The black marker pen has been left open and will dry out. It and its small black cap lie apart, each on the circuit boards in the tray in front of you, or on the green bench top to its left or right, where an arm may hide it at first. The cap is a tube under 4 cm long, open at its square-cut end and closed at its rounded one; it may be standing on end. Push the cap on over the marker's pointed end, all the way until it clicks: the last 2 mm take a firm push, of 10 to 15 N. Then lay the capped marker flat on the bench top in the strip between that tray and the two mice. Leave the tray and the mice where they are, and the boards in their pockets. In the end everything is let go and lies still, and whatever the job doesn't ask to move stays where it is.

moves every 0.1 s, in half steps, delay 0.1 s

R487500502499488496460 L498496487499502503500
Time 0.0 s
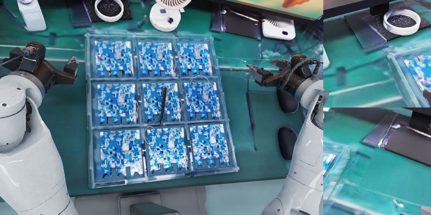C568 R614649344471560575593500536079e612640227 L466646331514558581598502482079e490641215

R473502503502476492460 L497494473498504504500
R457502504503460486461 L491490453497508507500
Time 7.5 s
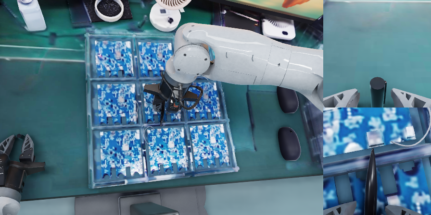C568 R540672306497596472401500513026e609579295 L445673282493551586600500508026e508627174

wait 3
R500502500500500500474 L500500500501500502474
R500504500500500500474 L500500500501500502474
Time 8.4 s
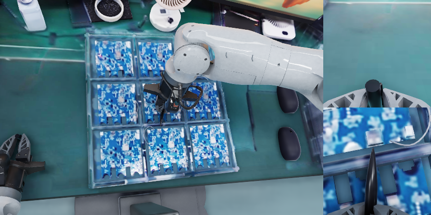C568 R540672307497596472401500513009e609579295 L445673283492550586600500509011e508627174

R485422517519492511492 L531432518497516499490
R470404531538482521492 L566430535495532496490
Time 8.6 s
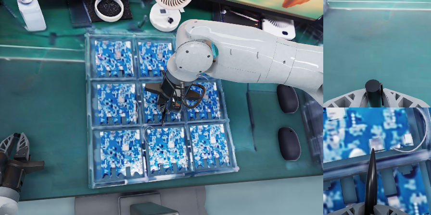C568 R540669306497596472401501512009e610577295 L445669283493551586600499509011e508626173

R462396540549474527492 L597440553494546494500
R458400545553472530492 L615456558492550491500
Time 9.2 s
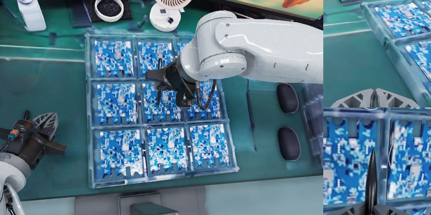C568 R532647315479597506403479489009e620564293 L467658293525556579597492475000e491627175

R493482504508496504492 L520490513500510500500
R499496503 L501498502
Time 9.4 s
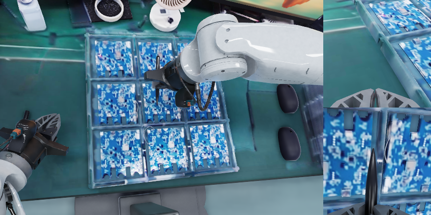C568 R531646316476597509404478486009e621564293 L469658294528557578596491472000e490627175

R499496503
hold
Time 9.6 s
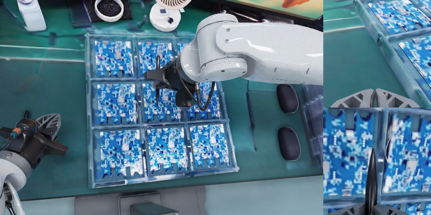C568 R531646316477597510403478486009e621564293 L469658294528557577596491472000e490627175

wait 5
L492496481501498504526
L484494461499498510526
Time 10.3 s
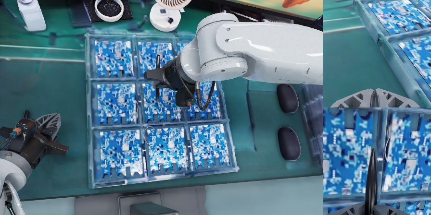C568 R530646316477597510403478486009e621564293 L469657294528557577596492472004e490627174

L470494429497498517518
L459492409497498521500
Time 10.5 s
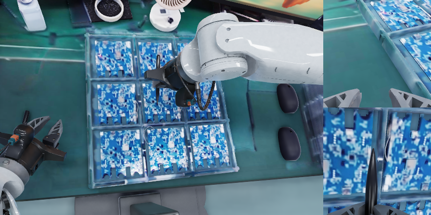C568 R531646316477597510403478486009e621564293 L467657289525558578596496472024e492624171

L451492393495496525500
L451490386493494526500
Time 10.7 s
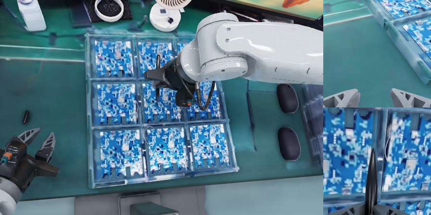C568 R531646316477597510403478486009e621564293 L463656280520560577596503472026e496619165

L455490391494494523500
L457492402494496520500
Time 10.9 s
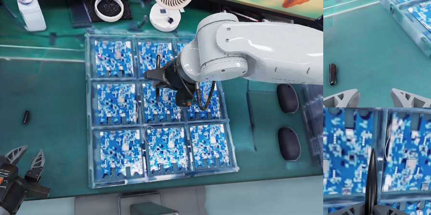C568 R531646316477597510403478486009e621564293 L458654269513562577596511474026e501613159

L462494417495496518500
L469494427495496515500
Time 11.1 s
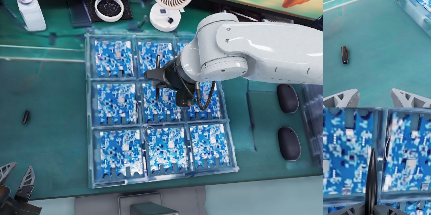C568 R531646316477597510403478486009e621564293 L454653260508564576595518475026e506607156

L478496448498498511500
L484498461497498509500
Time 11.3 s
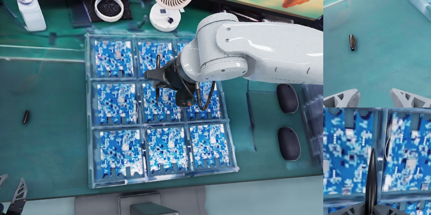C568 R531646316477597510403478486009e621564293 L452653255505565576594521475026e509605154

L490500478
L496500491
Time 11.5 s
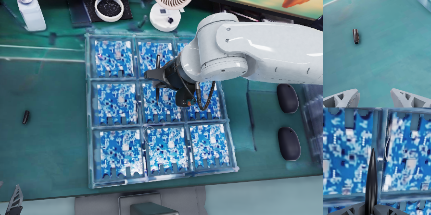C568 R531646316477597510403478486009e621564293 L450653251503566575594524475026e511603154

hold
hold
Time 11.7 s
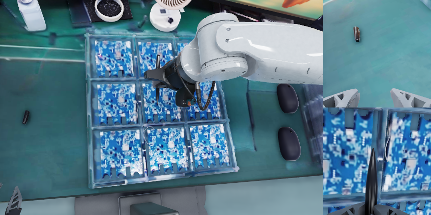C568 R531646316477597510403478486009e621564293 L450653251502566575594525476026e512602154

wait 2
L495506515498496497500
L491512534494492494500
L490518564493490493500
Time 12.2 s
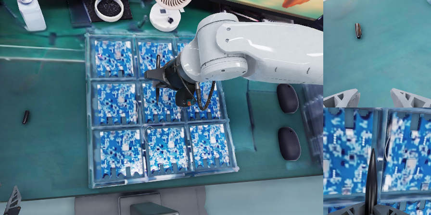C568 R531646316477597510403478486009e621564293 L449654252501568574595523478026e510604154

L489522581492488491500
L491522588493486490500
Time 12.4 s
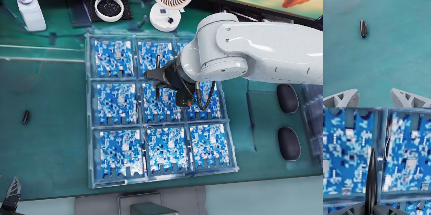C568 R531646316477597510403478486009e621564293 L447656258499571571596519482026e504608156

L490522586492486488500
L492520575493490490500
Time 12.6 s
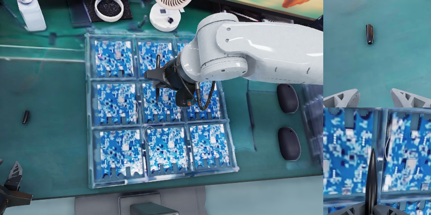C568 R531646316477597510403478486009e621564293 L446658264498572569598517486026e499612158

L491516566494492492500
L493514548496492493500
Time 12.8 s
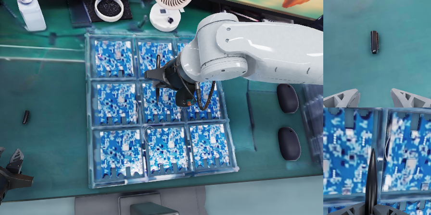C568 R531646316477597510403478486009e621564293 L445660271497575566599512490026e492617163

L495510537498494497500
L500506519
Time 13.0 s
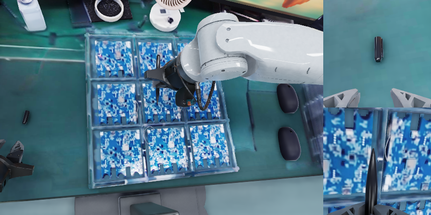C568 R531646316477597510403478486009e621564293 L444662277497576565599510493026e487621168

L503502508
hold
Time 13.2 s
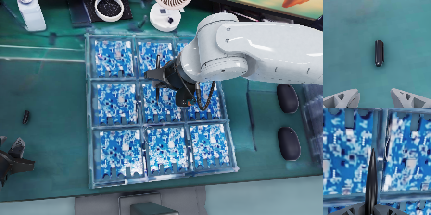C568 R531646316477597510403478486009e621564293 L444662278497576565599509494026e487622169

hold
L501510531
L502518558
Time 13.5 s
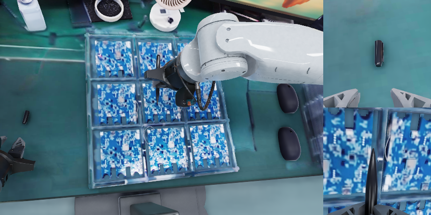C568 R531646316477597510403478486009e621564293 L444663279497576564599509494026e486623170

L507516558
L507524543
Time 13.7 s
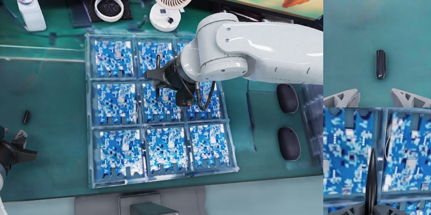C568 R531646316477597510403478486009e621564293 L444665285496576564599509494026e484625174

L503532534
L504530528
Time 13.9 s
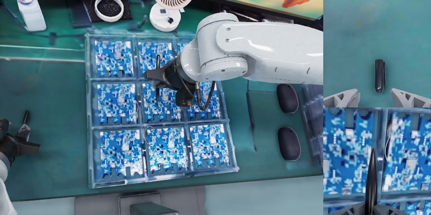C568 R531646316477597510403478486009e621564293 L444667289496576564599509494026e483627177

L503524522
L500520519
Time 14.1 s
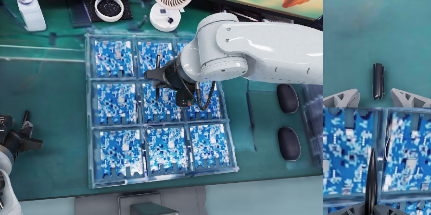C568 R531646316477597510403478486009e621564293 L444669291497576564599509494026e482628178

L500512512
L501510509
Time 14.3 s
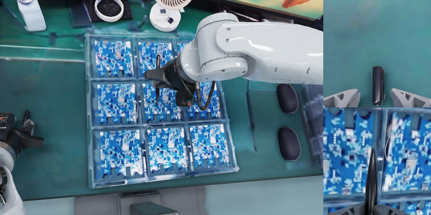C568 R531646316477597510403478486009e621564293 L444672293497576564599509494026e482629180

L500512507e509510511
L501514504e512510511
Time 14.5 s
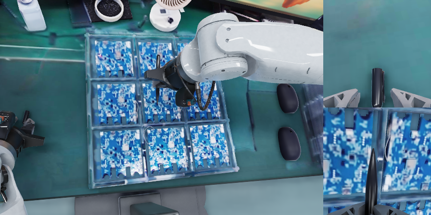C568 R531646316477597510403478486009e621564293 L444673294497576564599509494026e482629181

L503512505
L502508503
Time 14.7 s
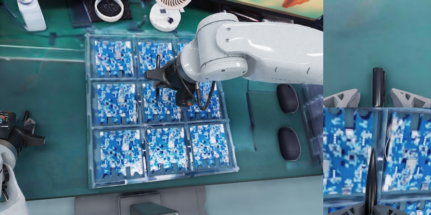C568 R531646316477597510403478486009e621564293 L444674294497576564599509494026e483630182

L501508504
L501510504
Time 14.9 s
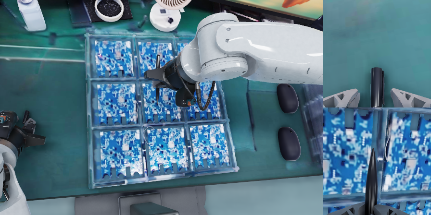C568 R531646316477597510403478486009e621564293 L444675294497576564599509494026e484631182

L502508503
L501504502
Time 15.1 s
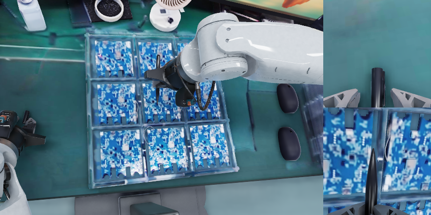C568 R531646316477597510403478486009e621564293 L444675295497576564599509494026e484631183

hold
hold
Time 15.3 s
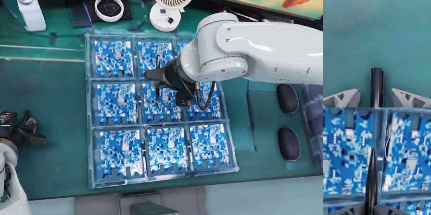C568 R531646316477597510403478486009e621564293 L444676295497576564599509494026e484631183

L502502499500500500490
L502506499500500500490
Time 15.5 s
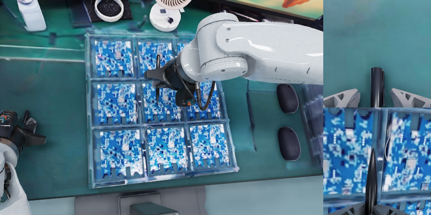C568 R531646316477597510403478486009e621564293 L444676295497576564599509494024e484631183

L502506499500500500494
L502504499
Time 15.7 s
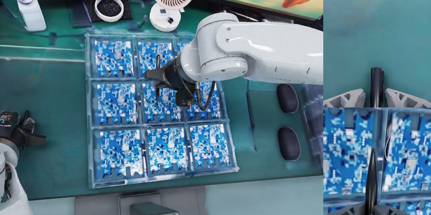C568 R531646316477597510403478486009e621564293 L444676295497576565599509494017e484631183

hold
hold
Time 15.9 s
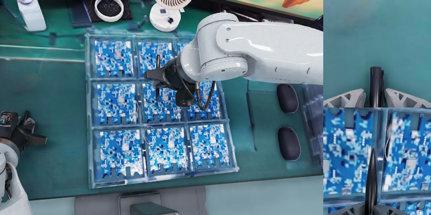C568 R531646316477597510403478486009e621564293 L444676295497576565599509494016e484631183

L502500499500500500484
L502500499500500500484
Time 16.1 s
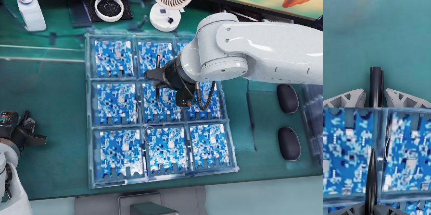C568 R531646316477597510403478486009e621564293 L444676295497576565599509494014e484631183

L500500500500500500490
L500500500500502500490
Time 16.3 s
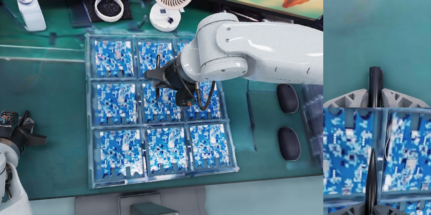C568 R531646316477597510403478486009e621564293 L445676295497576565599509494011e484631183

L500500500500502500490
hold
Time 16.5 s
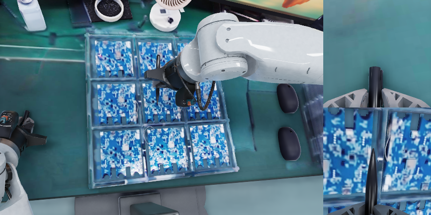C568 R531646316477597510403478486009e621564293 L445676295497576565599509494011e484631183

hold
R498498508501504502492 L500480500
R497494517502508503492 L500458500
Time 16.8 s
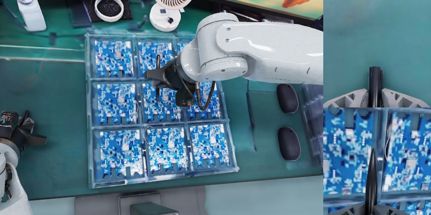C568 R531646316477597510403478486009e621564293 L445676295497576565599509493011e484631183

R495488525503514508492 L523434509503506493490
R494486530504518509492 L549426516506514487490
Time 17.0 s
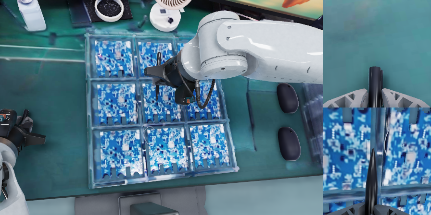C568 R530645318475596512403476490009e621564293 L446672295499577564599507493011e482630182

R493486536506520508492 L573430524508520480490
R491486537506522508492 L590438527510524475490
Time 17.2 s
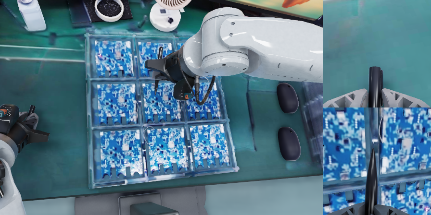C568 R530643322473595516404474496009e622564293 L453665296508575565599501487011e480630183

R490486535505522511492 L601450529510526472490
R489486531505522511492 L606462531510528472490
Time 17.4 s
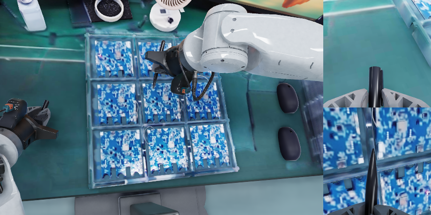C568 R529642325472594519404471502009e622564293 L460660298518573566598494480011e478630184

R492490527506522508492 L611472530509530470490
R489490524506520508492 L612480529511530469490e511520538
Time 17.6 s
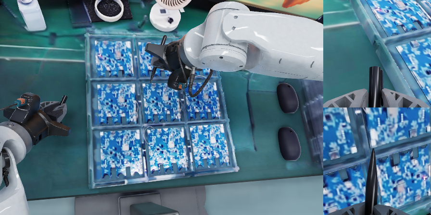C568 R528640329470592524406467511009e622565293 L474656302536566566593482468011e477631187

R487492520505520511492e498520501 L612484532510530467490e515524545
R486494519507520510492e497522502 L611486534510530465490
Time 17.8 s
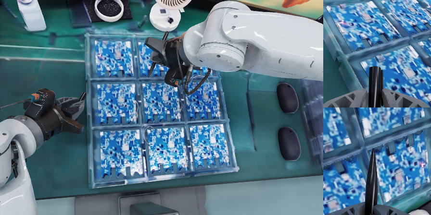C568 R527639332469591529409463518009e622566293 L485654304550559563586473457011e478633190

R488500508504520509492 L601486537511528469490
R487500502503516508492 L592488538507526471490
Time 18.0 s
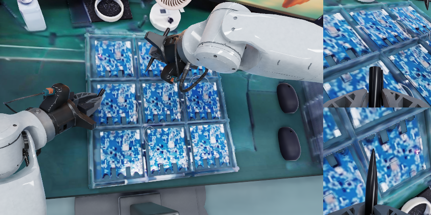C568 R527638334469589532411460523009e622567293 L494653307560552560579467449011e479634194

R485502495503512505492 L573484538508522476490
R486504493503510505492 L559482538506518480490
